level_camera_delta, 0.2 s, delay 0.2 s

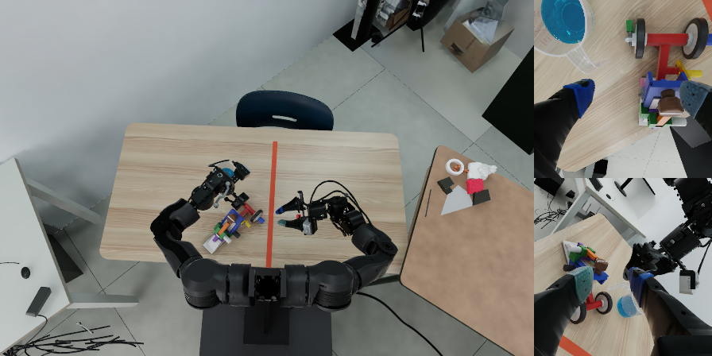R 34 1087 264, -98 10 -14, -17 -72 67, 32. L -136 1159 370, 7 99 11, 71 3 -70, 78. Camera 1324, -1 94 35, 100 1 0

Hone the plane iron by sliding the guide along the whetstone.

R520490503494495501501 L500500500500500500501
